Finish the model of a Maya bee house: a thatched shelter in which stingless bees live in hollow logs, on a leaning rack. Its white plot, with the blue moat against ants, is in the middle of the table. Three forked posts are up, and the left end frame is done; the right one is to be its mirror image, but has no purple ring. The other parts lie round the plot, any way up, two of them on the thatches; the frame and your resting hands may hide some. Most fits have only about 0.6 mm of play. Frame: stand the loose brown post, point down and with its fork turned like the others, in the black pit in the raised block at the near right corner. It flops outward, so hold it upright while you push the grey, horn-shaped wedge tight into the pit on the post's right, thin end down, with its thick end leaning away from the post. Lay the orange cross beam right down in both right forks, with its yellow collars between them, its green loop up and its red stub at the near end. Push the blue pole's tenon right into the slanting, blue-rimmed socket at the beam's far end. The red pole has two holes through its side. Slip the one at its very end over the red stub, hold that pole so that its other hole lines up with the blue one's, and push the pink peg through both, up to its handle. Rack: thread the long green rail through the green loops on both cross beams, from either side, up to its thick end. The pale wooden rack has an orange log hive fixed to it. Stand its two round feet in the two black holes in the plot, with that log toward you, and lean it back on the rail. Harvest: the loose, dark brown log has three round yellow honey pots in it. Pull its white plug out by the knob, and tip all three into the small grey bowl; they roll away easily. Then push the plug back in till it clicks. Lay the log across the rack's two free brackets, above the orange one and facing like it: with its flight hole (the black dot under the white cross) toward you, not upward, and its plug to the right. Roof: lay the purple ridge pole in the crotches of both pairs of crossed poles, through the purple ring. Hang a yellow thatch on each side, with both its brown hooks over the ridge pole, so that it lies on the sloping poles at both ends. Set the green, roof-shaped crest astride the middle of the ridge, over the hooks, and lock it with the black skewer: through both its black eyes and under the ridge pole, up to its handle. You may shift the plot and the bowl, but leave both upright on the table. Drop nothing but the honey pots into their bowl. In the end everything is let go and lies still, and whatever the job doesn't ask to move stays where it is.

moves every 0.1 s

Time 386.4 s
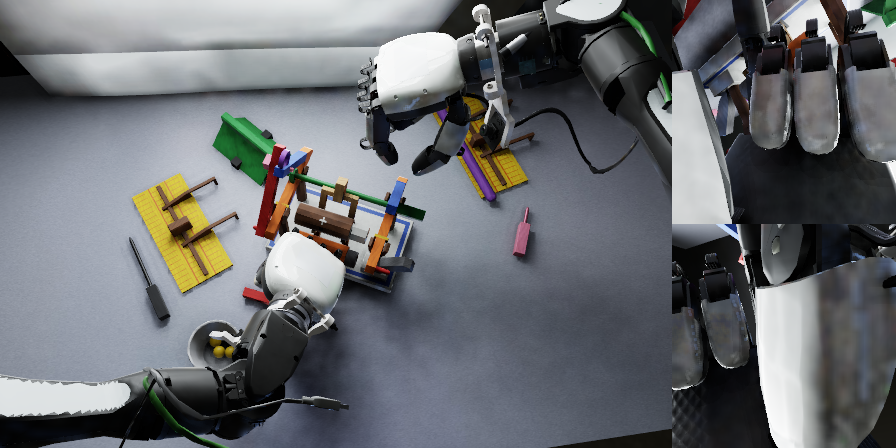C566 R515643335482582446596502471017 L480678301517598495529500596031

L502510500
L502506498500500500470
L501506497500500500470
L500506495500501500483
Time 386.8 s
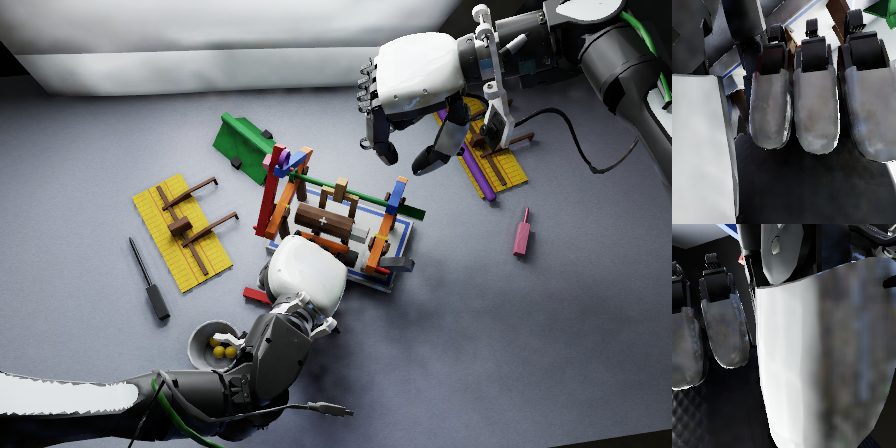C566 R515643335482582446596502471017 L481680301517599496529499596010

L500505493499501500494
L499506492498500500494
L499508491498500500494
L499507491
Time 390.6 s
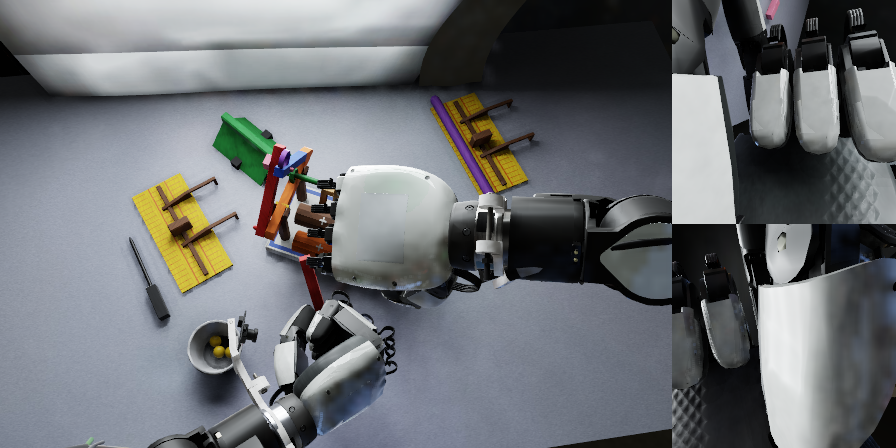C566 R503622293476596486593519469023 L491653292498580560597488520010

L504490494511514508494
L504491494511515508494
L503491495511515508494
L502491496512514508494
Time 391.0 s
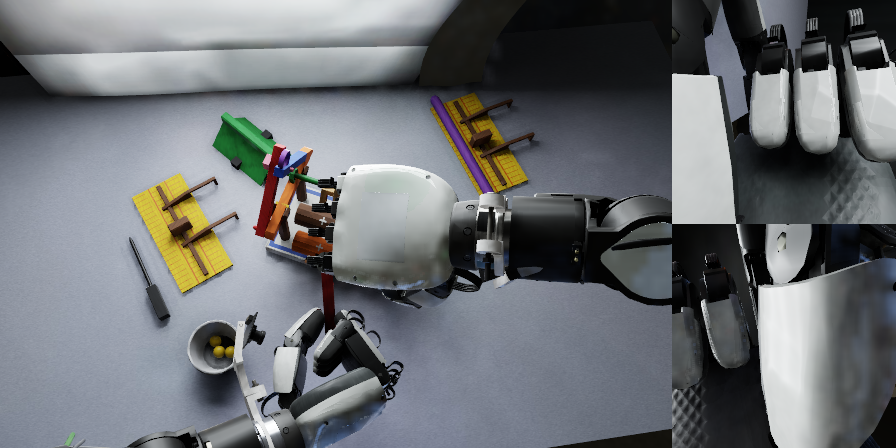C566 R503622293476596486593519469023 L493649289503571571600497499010

L502490497512514508494
L502490498511513507494
L501492500508509505494
L501493500507508505494
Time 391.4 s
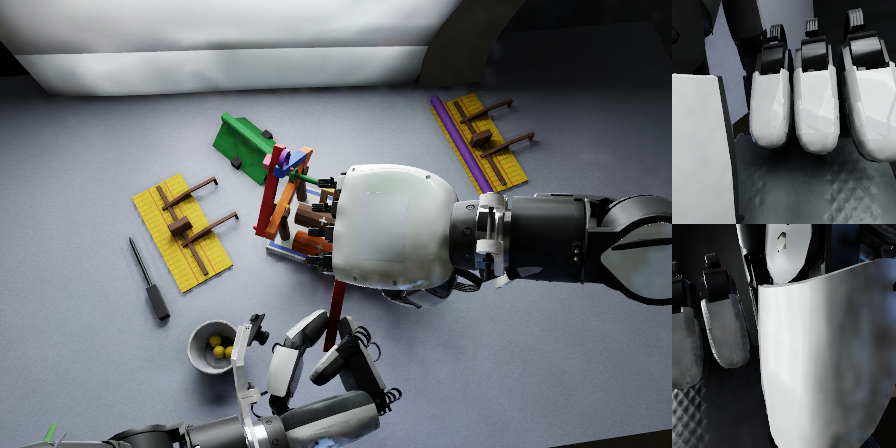C566 R503622293476596486593519469023 L495646287509563577598506484010

L502493499508509505494
L501493499508509505494
L501493499507508505494
L502492499508508505494
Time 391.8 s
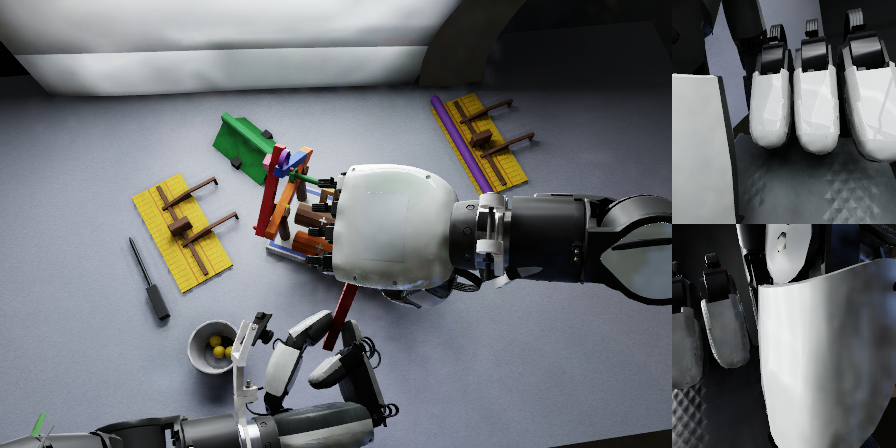C566 R503622293476596486593519469023 L496644287515556581595514473010

L502493500506507504494
L500497500503504502494
L500498501503501501494
hold
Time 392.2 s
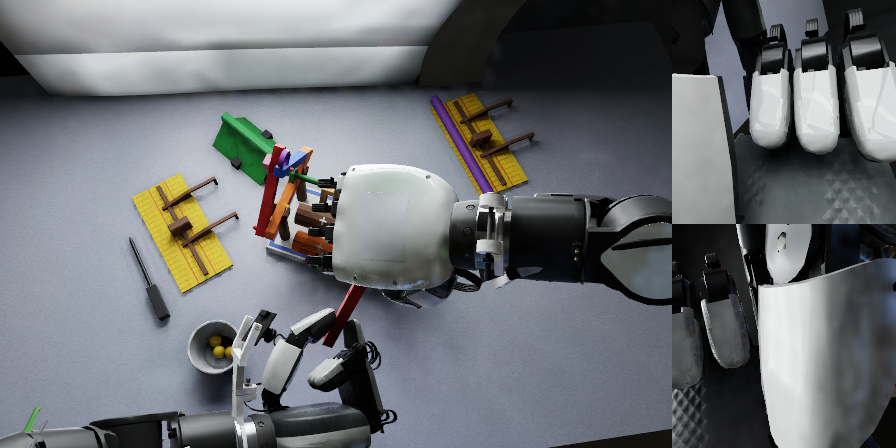C566 R503622293476596486593519469023 L496642287517553583593518469010

hold
hold
hold
R498506501500498501500
R496510501499497501500
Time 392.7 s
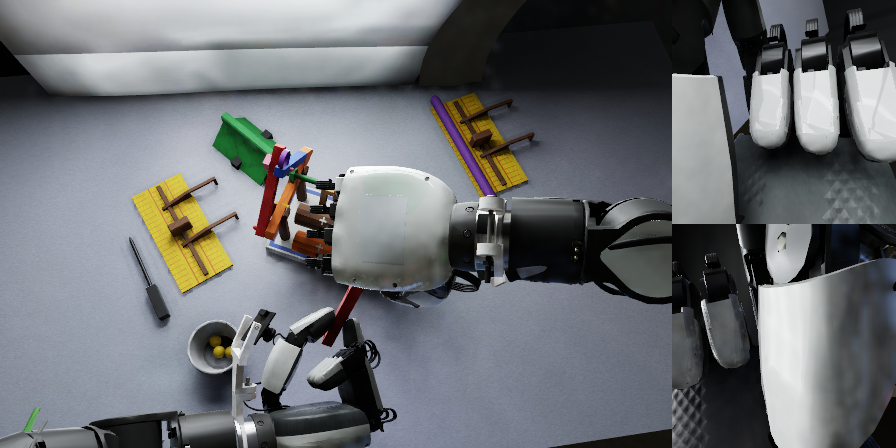C566 R502623293475596487593520471023 L496642287517553583594518470010

R498510500497499500500
R498509501498498500500
R497509501
R497510500498498500500
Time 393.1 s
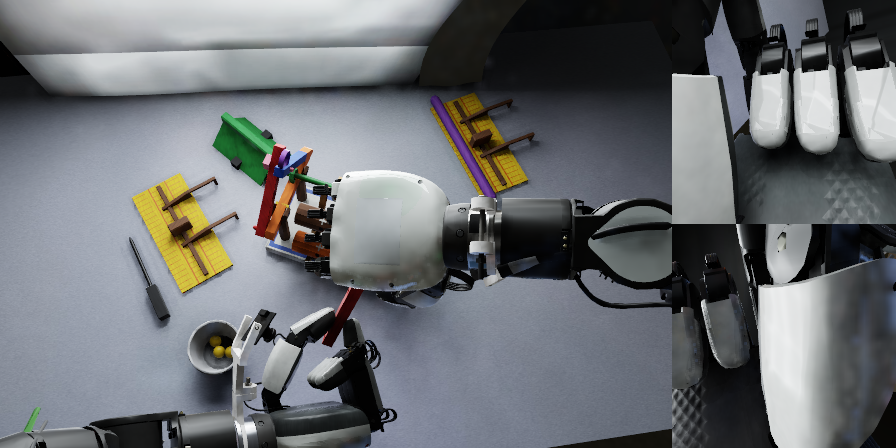C566 R501626293475596485594520473023 L496642287517553583594518470010

R498507499
R498506499
R497507498
R497508497
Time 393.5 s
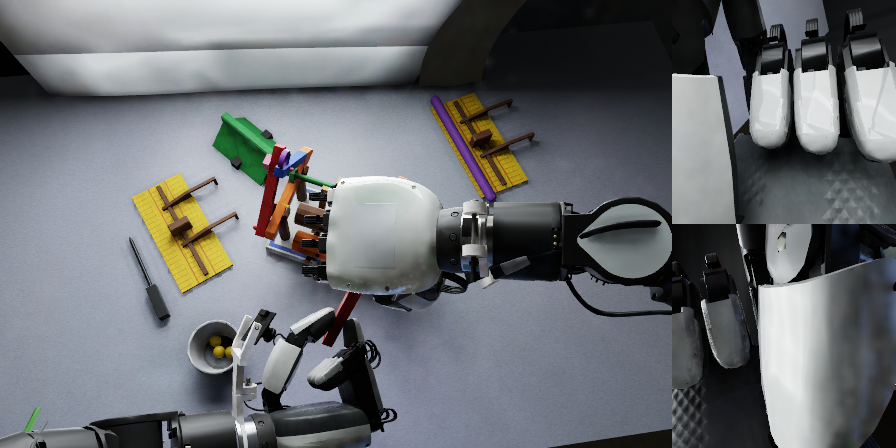C566 R501629293475596484594520473023 L496642287517553583594518470010

R498506498
R499503499
hold
R499500500499500501475
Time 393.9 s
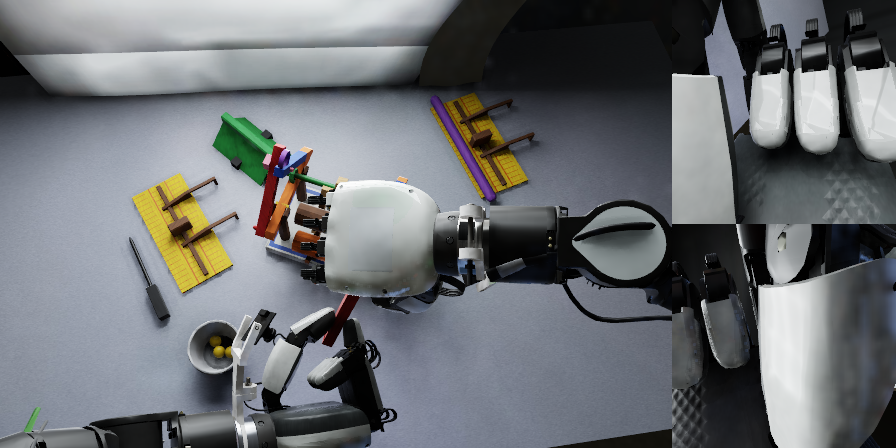C566 R500630293475595484594520473020 L496642287517553583594518470010

R499500500499500501475
R500501499500500500487
R500500500500500500494
R500500500500500500494
R500500501500500500494
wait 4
L500500500500500500518
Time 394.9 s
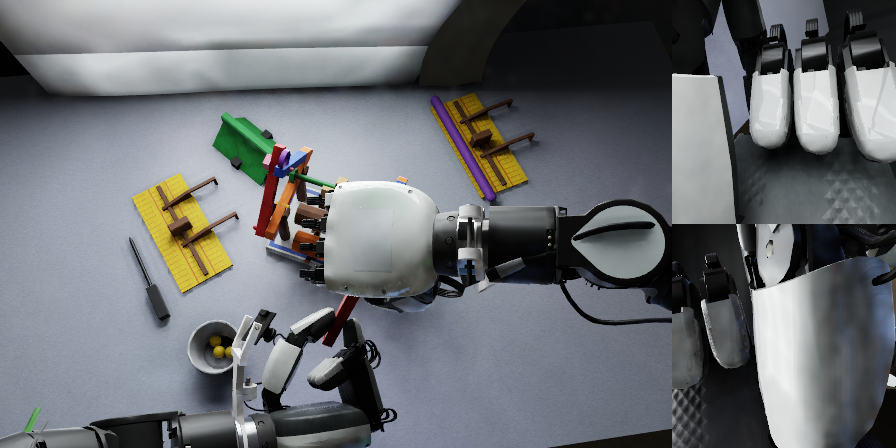C566 R500630292475595483594520473011 L496643287517553583593519470010

L500500500500500500518
L500500500500500500511
L500500500500500500508
L499500500500500500506
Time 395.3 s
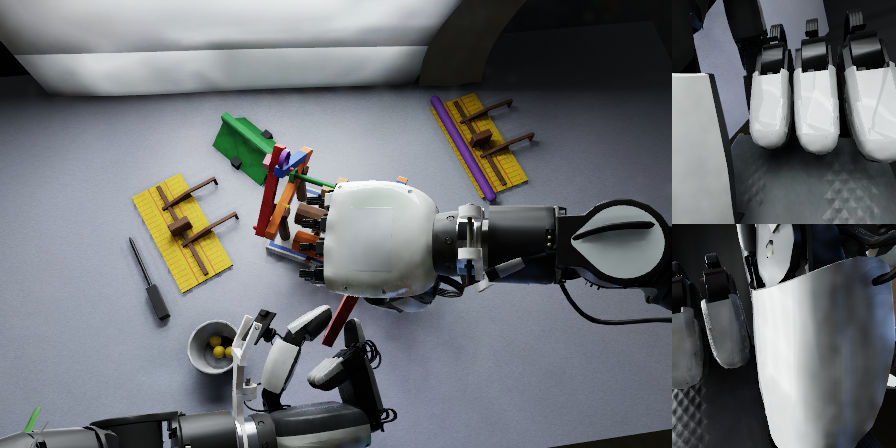C566 R500630292475595483594520473011 L496643287517553583593519470016

L499500500500500500505
L500500500500500500505
L500500500500500500505
L498496492499500500500
L497492484
L494488483500501499500
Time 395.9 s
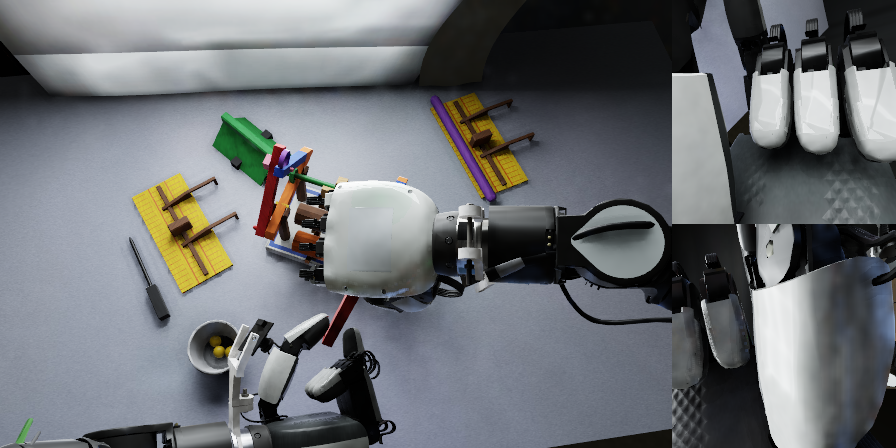C566 R500630293475595483594520473011 L495641283517553583593518469017

L492487485
R508494511498499499495 L482485494501502500500
R516488522495498498495 L473484500501503500500
R514488523 L478486503503502501500
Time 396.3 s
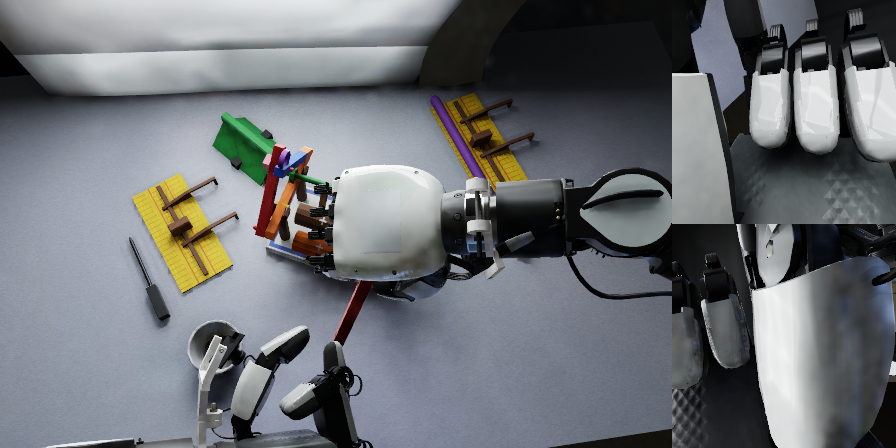C566 R503628296477595478595517475011 L489636280520553582593516467017

R515492527496500499495 L475491504501503503500
R519497528491499498495 L472494500496506503500
R521499531489499498495 L467492501497508504500
R522504533489501498495 L463496506496506506500
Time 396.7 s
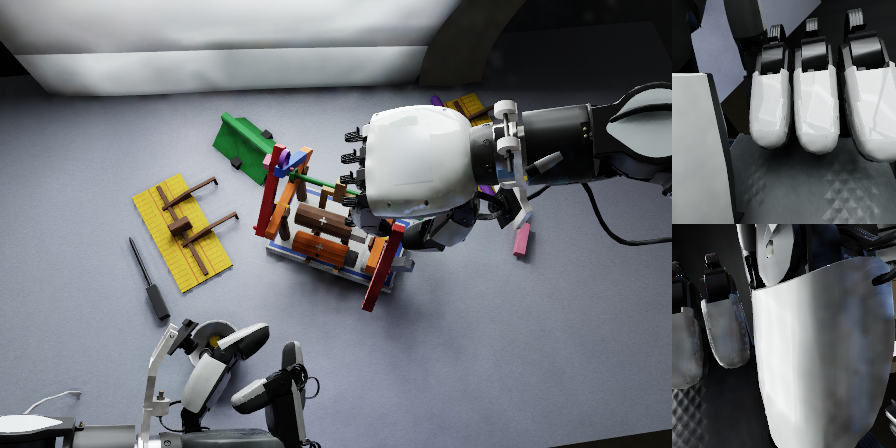C566 R511627306480592467596511474011 L479634280524560576590516459017

R522509531487501498495 L462501509494504508500
R521511527487501497495 L464503509493503508500
R518515523488501497495 L466504514494500507500
R515517519488502498495 L468505520494498505500
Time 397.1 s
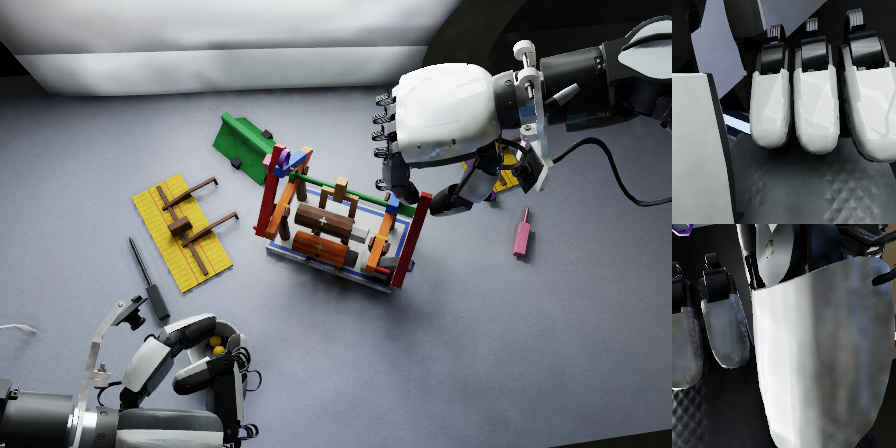C566 R519631316482586453596504471011 L465637283519571567588519456017

R514519517487503497495 L469507522494497505500
R510521514489502497495 L471507525495495504500
R505521512492502498495 L475507527496494503500
R501521509493502499495 L476508528496493502500
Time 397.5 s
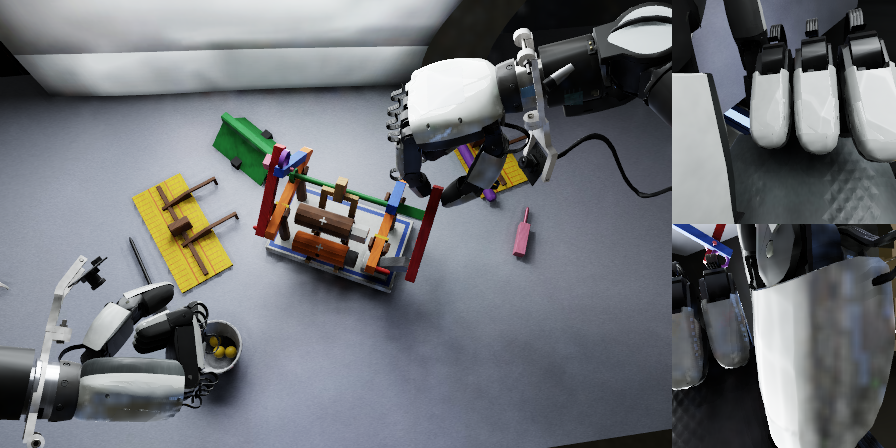C566 R523638321482580442594497467011 L453640293509578562590520461017

R500514505496501499495 L485505518498496501500
R495508504 L487505520498495500500
R491503503 L485505525497492500500
R488502504499500500495 L481506532498490500500
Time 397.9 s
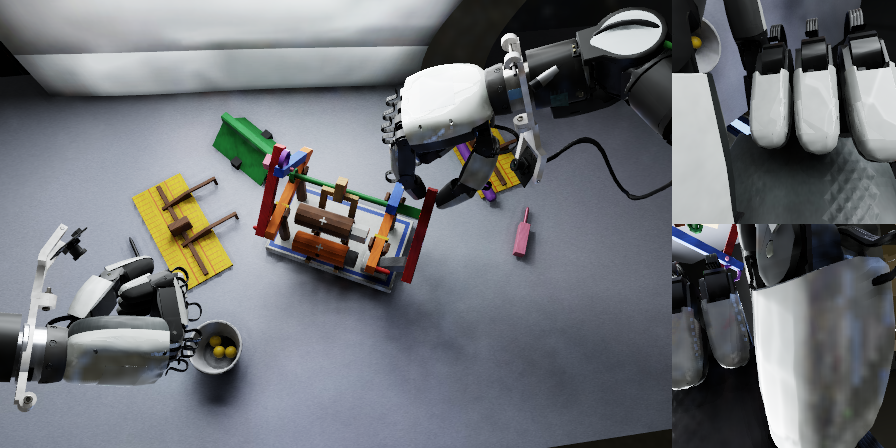C566 R522641323483578440594495467011 L447642301503580559593519469017

R491501503 L487504523499493500500
R495501502 L488503523498493499500
R498500500 L487502528497490498500
L484502534498488498500
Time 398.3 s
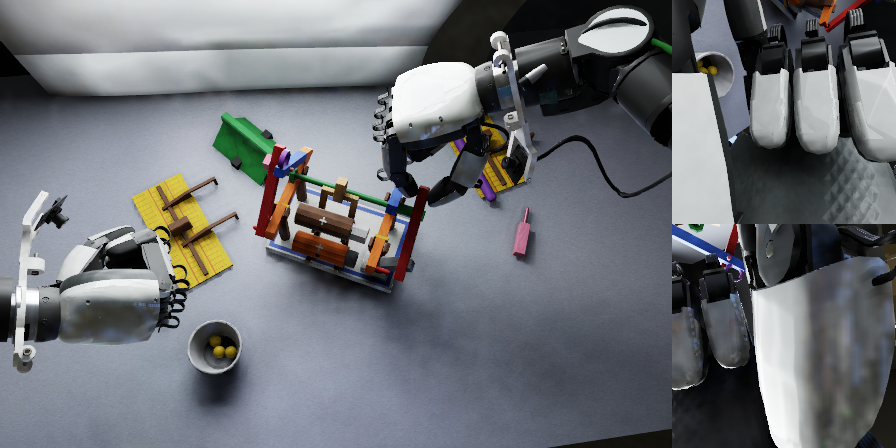C566 R520642323483578440594495466011 L440643311497583556597517481017

L490502523499493499500
L490500522499492498500
L488499527497489496500
L487498530498489496500
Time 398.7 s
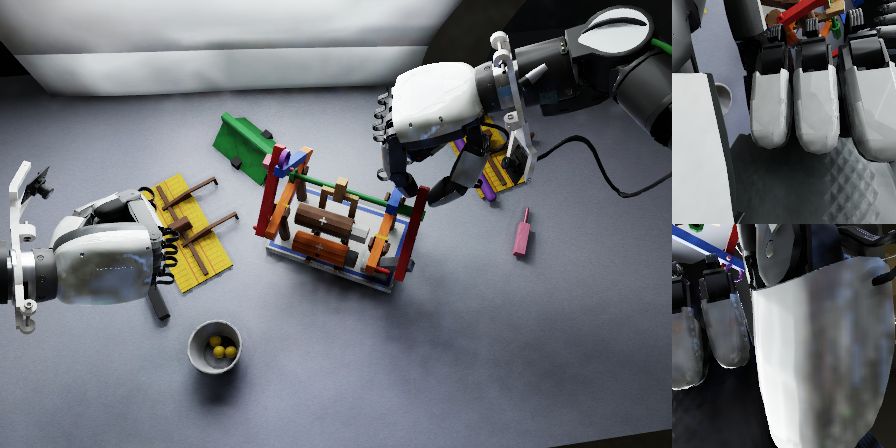C566 R520642323483578440594495466011 L435643321492585552599513494017

L489494533499487495540
L493492534499485492540
L511491530499488490540
L525494524499491490540
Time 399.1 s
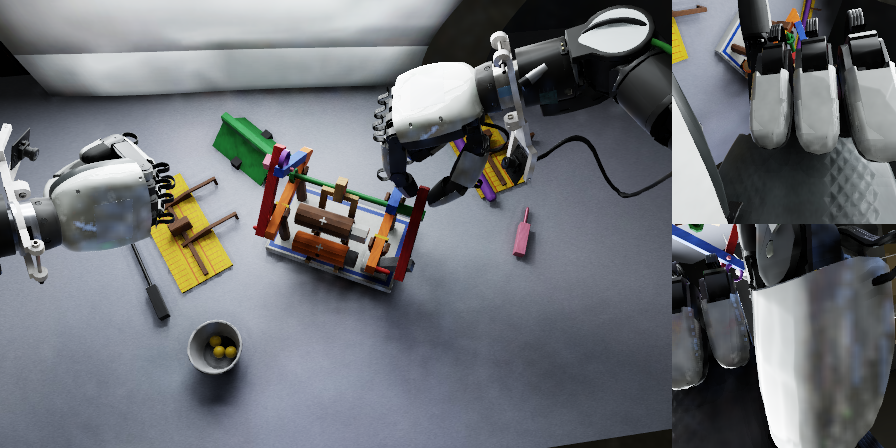C566 R520642323483578440594495466011 L434640333491587549599502513054

L529496516500496492540
L533498511498499494534
L535497511498499494523
L539495513499500494514
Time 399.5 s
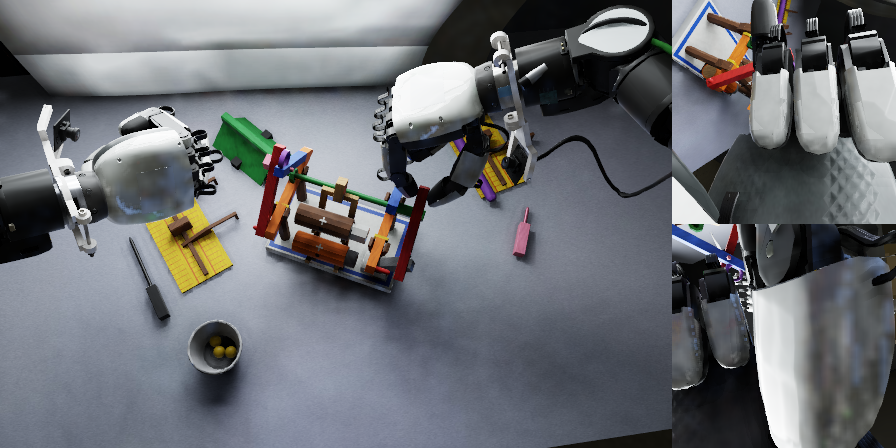C566 R520642323483578440594495466011 L445638338498588547598493517085

L528498507499501496509
L528495507499501496507
L529492508498500496505
L531490510500500496505
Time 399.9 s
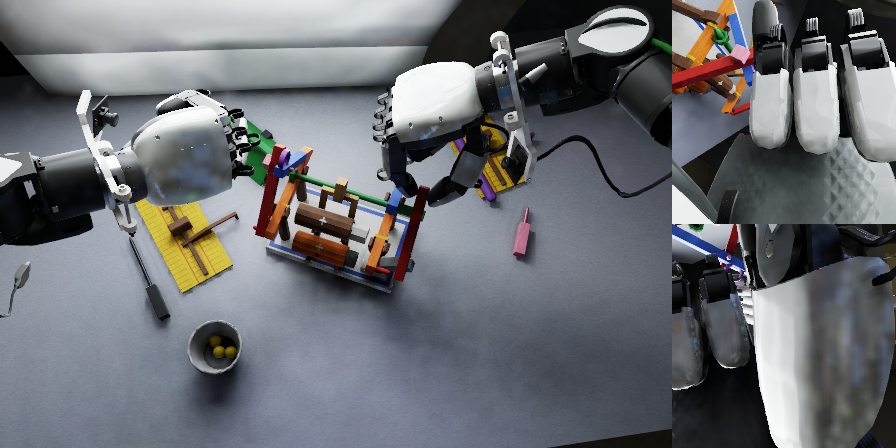C566 R520642323483578440594495466011 L456636342503589545598487517089

L526493507500501497500
L522494504499501497500
L517493504
L514493504
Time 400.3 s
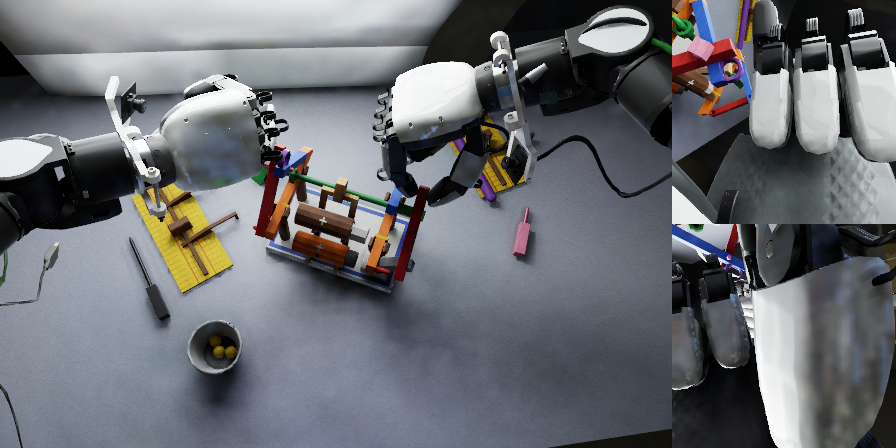C566 R520642323483578440594495466011 L463633344507589544597484517090

L512495503500500499500
L511496502
L510497502500501498500
L509496502
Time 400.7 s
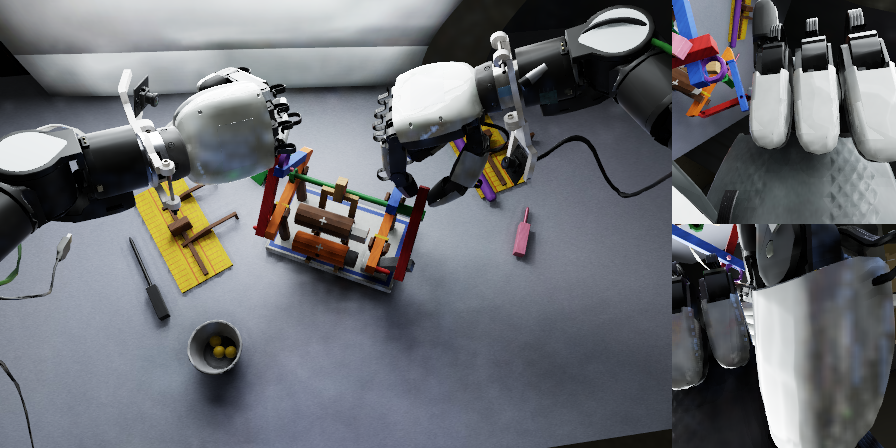C566 R520642323483578440594495466011 L467632345508589544597483517090

L508496502
L507496502
L505498501
L503499501
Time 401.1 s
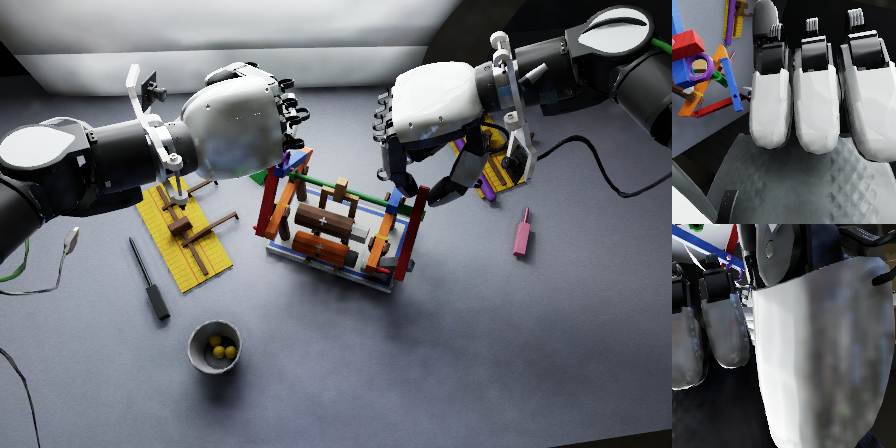C566 R520642323483578440594495466011 L469631345509589544597482516090

hold
hold
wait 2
R501500499500500502495
R503500498501500505495
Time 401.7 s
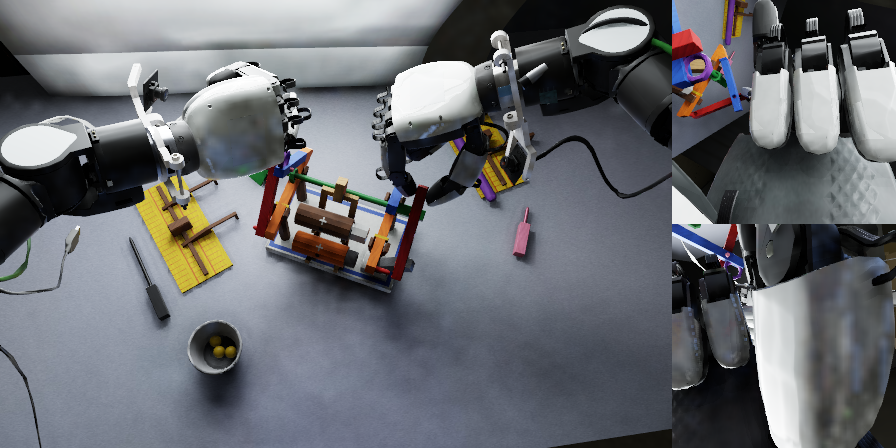C566 R519641323481578440594497467011 L469630346509589544597482516090

R503501497501501506495
R506503496500501505495
R504502498
R503501499
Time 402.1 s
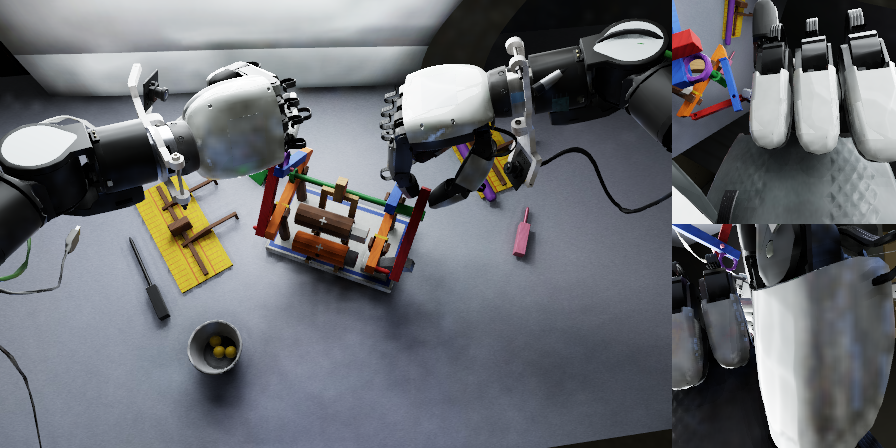C566 R520641323476577441594503466011 L469630346509589544597482516090

hold
hold
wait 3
R499501500500500499495
R497500501500499498495
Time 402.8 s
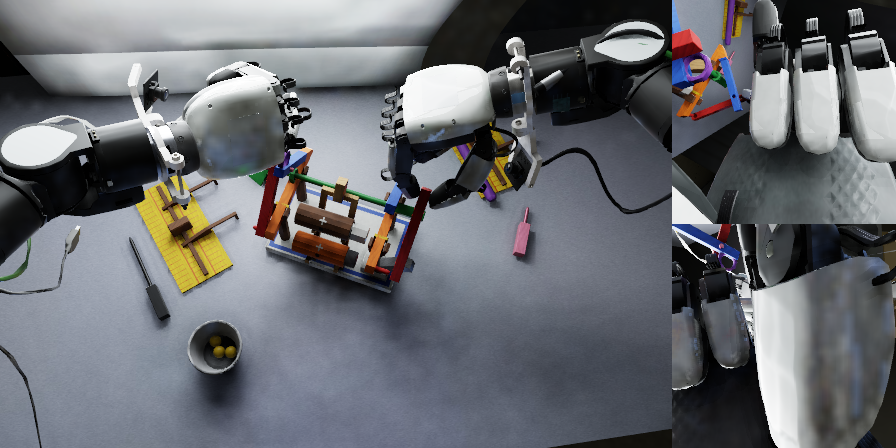C566 R521641323477577440594502466010 L469630346509589544597482516090

R495500502
R492500503
R493499503
R493499503
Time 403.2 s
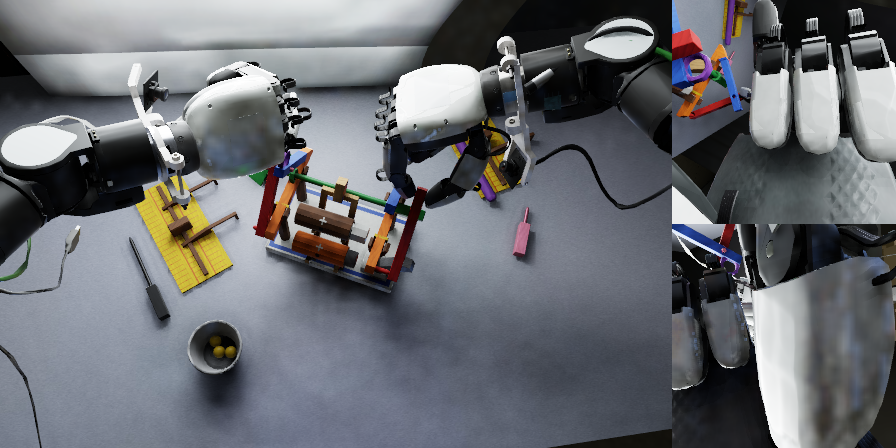C566 R519642323478577440594501467010 L469630346509589544597482516090

R493499503
R494499502
R496500501
hold
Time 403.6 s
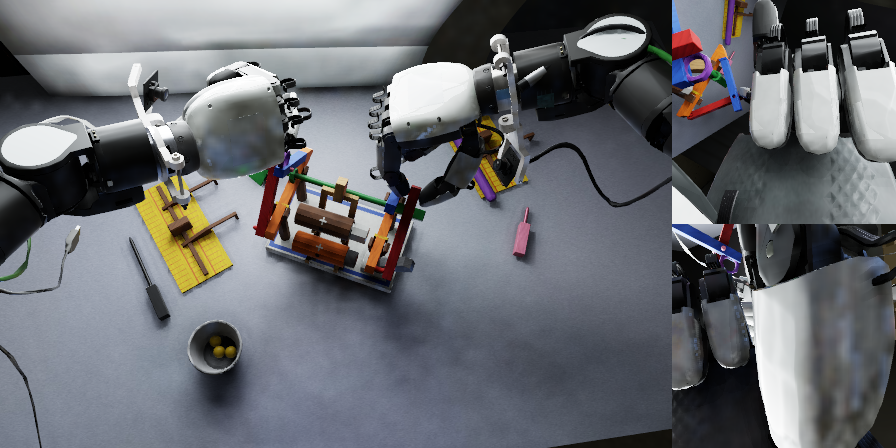C566 R517642324478577440594501467010 L469630346509589544597482516090

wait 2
R497500502
R495500503
R493500503
R493500503
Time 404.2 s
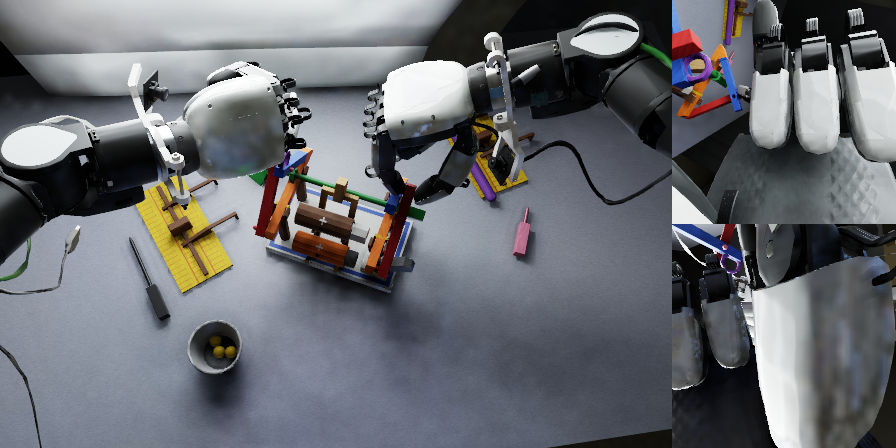C566 R516642324478577440594501467010 L469630346509589544597482516090

R495499502
R497499501
hold
hold
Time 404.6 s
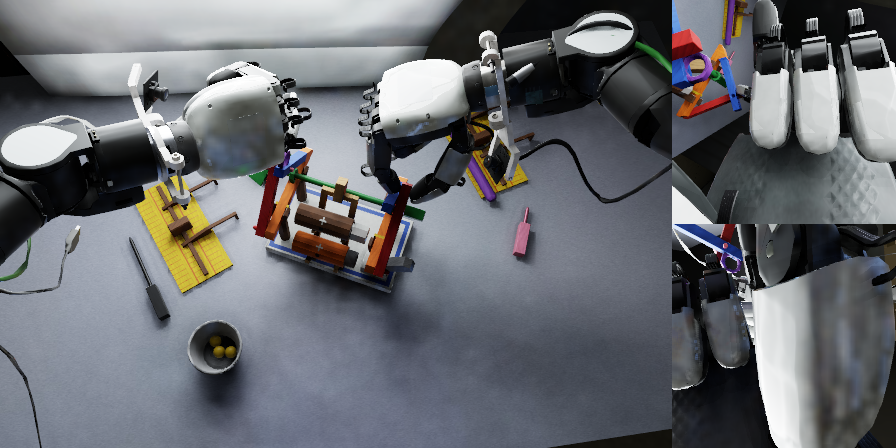C566 R515642325478577440594501467010 L469630346509589544597482516090

hold
R500500501500501500518
R500500501500501500518
R500500500500501500513
R500500499500500500508
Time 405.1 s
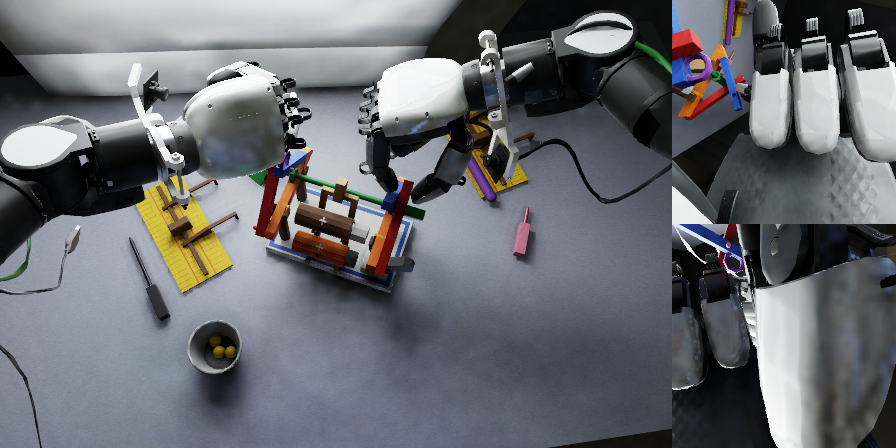C566 R515642325478577441594501466016 L469630346509589544597482516090

R500500499500500500506
R500500500500500500505
hold
hold
R502494505
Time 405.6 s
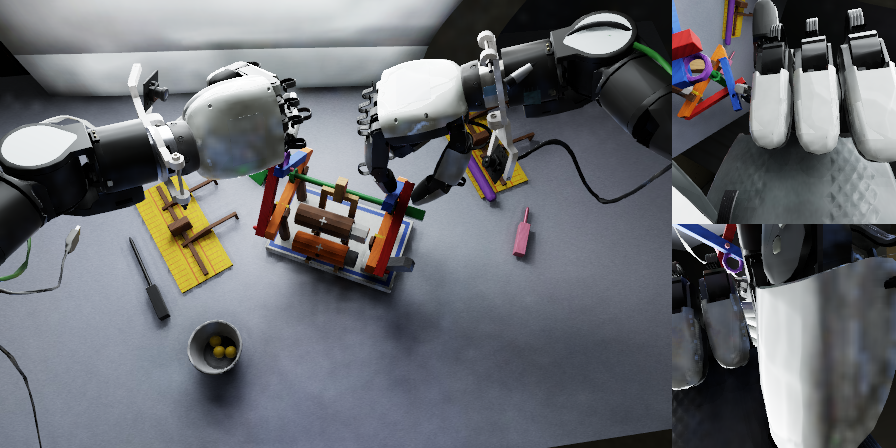C566 R515641325478577440594501466017 L469630346509589544597482516090

R504487509
R505482512502499501500
R505481513503499501500
R507482509508499502500
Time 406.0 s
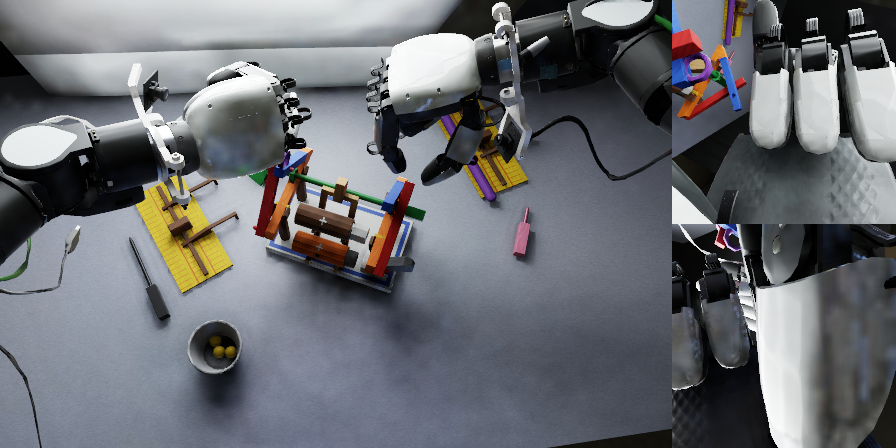C566 R517635329478579443594503467017 L469630346509589544597482516090

R508483506513499503500
R510489500516499504511
R513495499517500505511
R514500498517502505509
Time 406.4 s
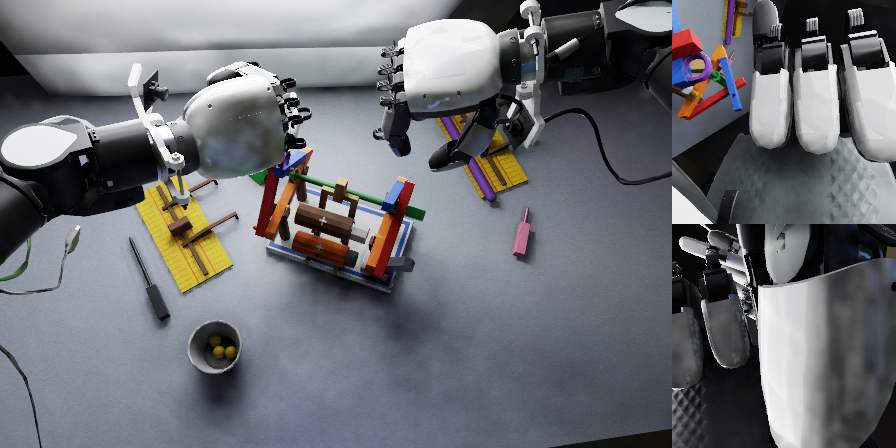C566 R518631331473589463594517472023 L469630346509589544597482516090

R515504498517503504507
R516508498517504503506
R516510498517504502505
R519514497517506499500
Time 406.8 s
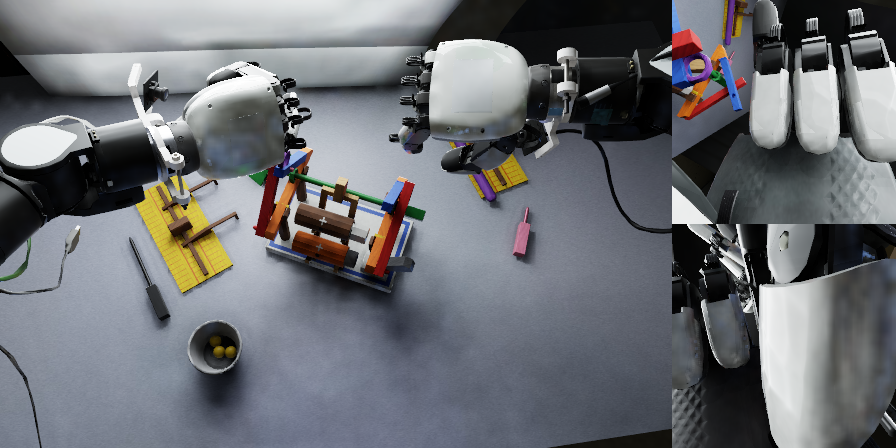C566 R522633332467594490592530475025 L469630346509589544597482516090

R520516495516507498500
R524518493515507496500
R526520492515507494500
R529523490514507491500
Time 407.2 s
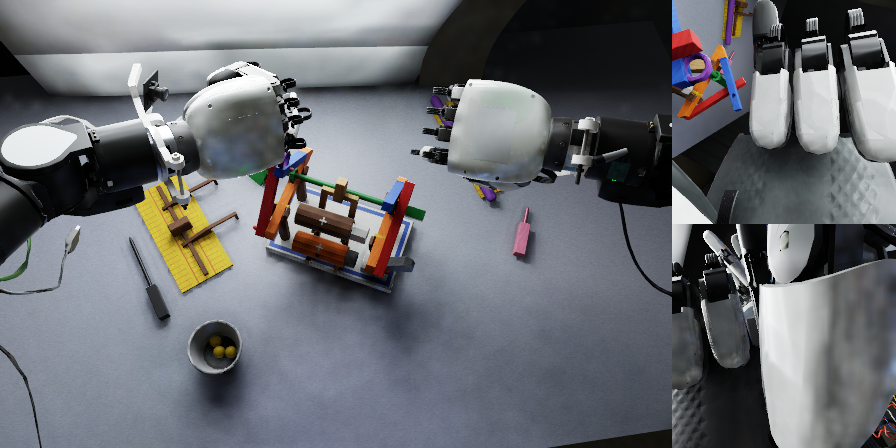C566 R530639332471594518591533475025 L469630346509589544597482516090

R531525488512508489500
R532527486509507488500
R532529484508506487500
R521521488504503491500
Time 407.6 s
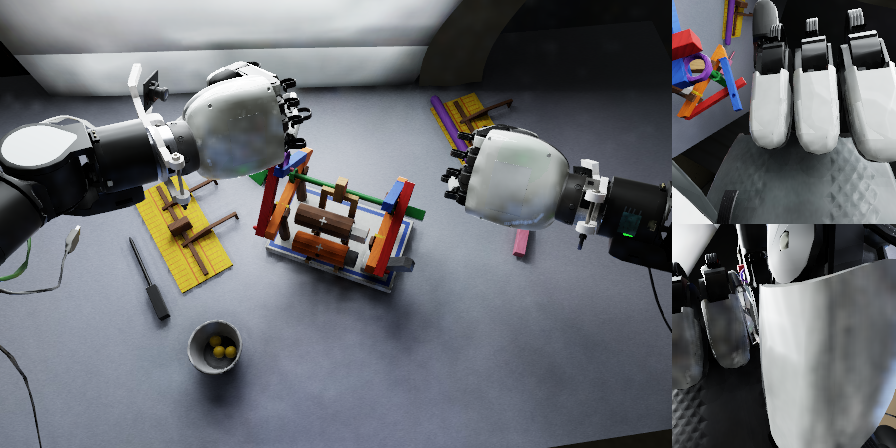C566 R541648330488593536593523472025 L469630346509589544597482516090

R519522486501502492500
R523524489505502490500
R521523488503502491500
R520527486501502490500
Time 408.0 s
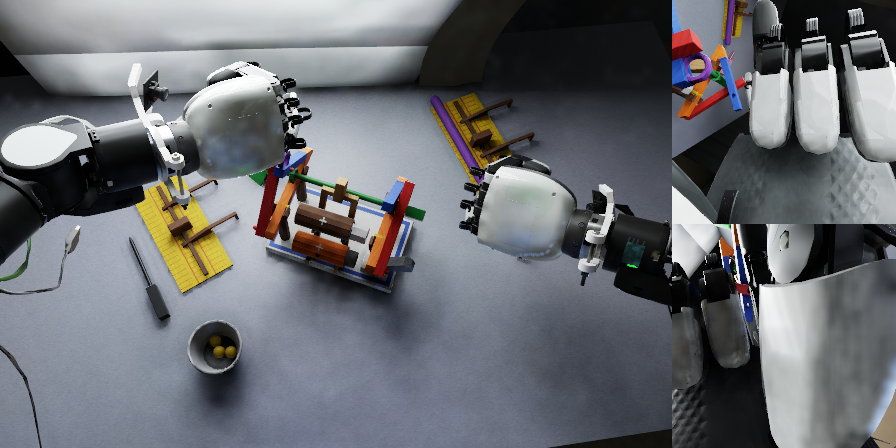C566 R549655327500591543595514471025 L469630346509589544597482516090

R520529487503501490500
R519529486502501491500
R516528487500501492500
R512523491499501495500
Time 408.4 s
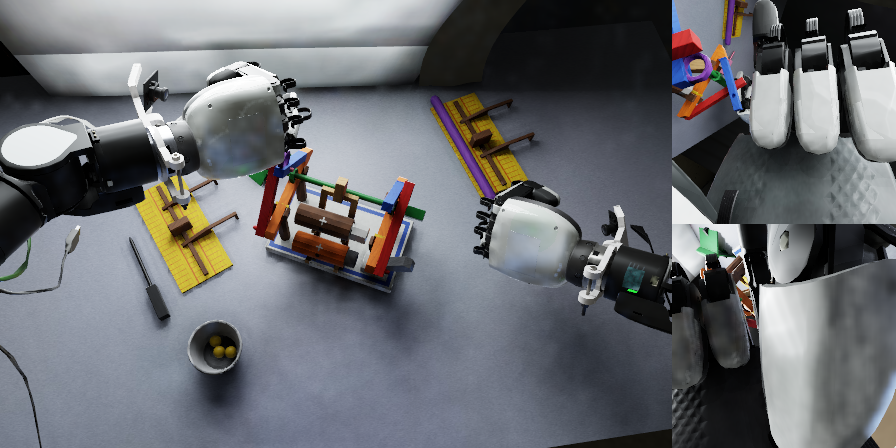C566 R556664324511587547595504470025 L469630346509589544597482516090

R510519494500500496500
R508515496500500497500
R508513497500501497500
R504508498
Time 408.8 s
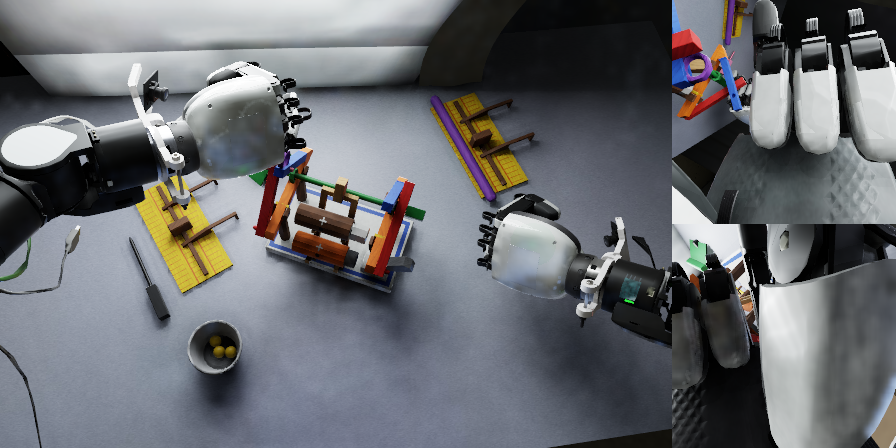C566 R559669323515586548595500469025 L469630346509589544597482516090

R502507499
R501507501
R502508502
R502509502
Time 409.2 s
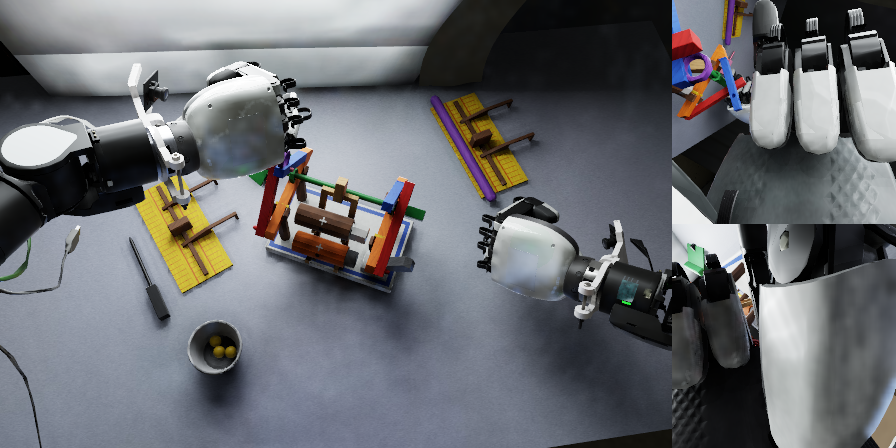C566 R560671323515587548595500469025 L469630346509589544597482516090

R501509501
R500507501
R500504500
hold
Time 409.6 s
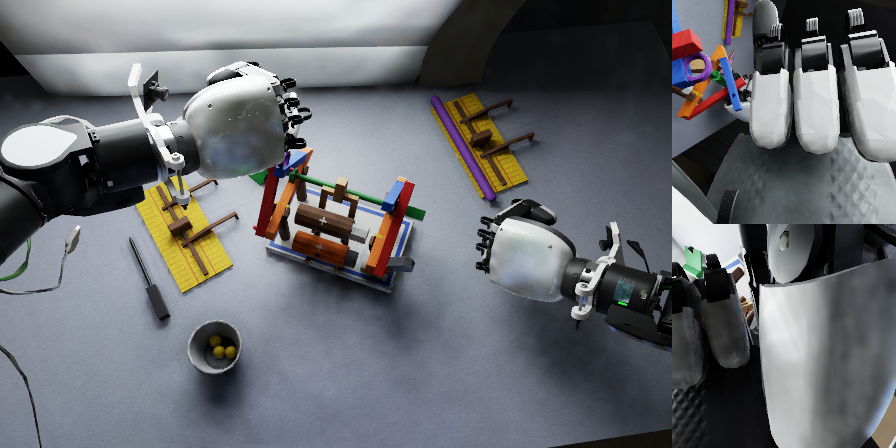C566 R560673323515587548595500469025 L469630346509589544597482516090

hold
hold
R502506502
R502512504
R502517504
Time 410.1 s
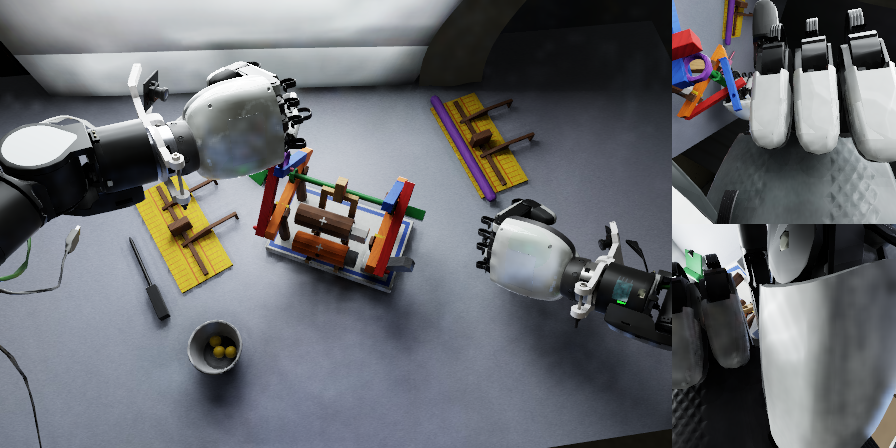C566 R561675324515586548595500469025 L469630346509589544597482516090

R501518503
R499513502
R499508501
R499505499500500500472
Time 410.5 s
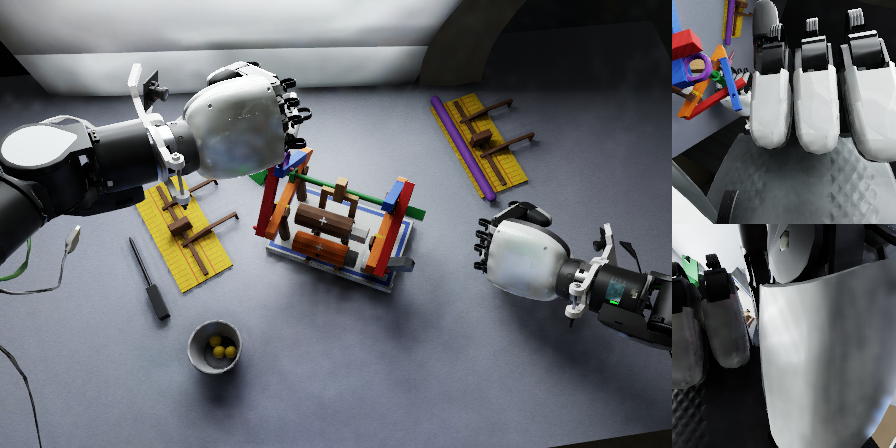C566 R561679325515586548595500469022 L469630346509589544597482516090

R500506497500500500472
R500507496499500500486
R500506495499500500493
R500507494499500499493
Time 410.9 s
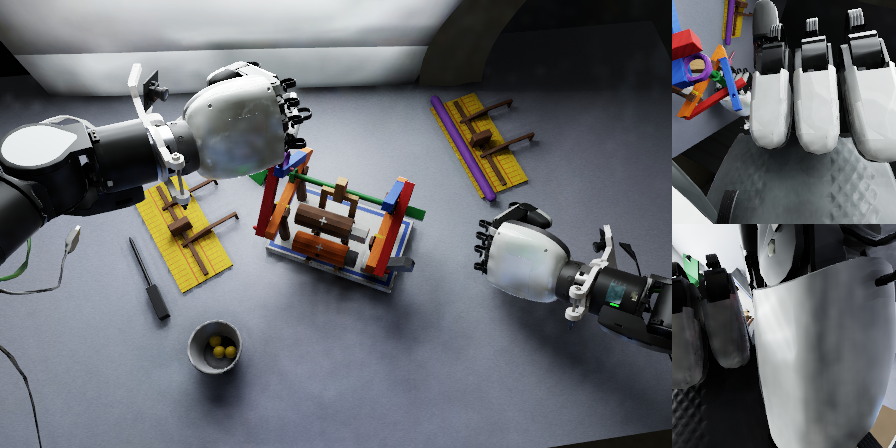C566 R561679325515585550595501470012 L469630346509589544597482516090

R500509494498500499493
R501508494
R500508494
R499500498
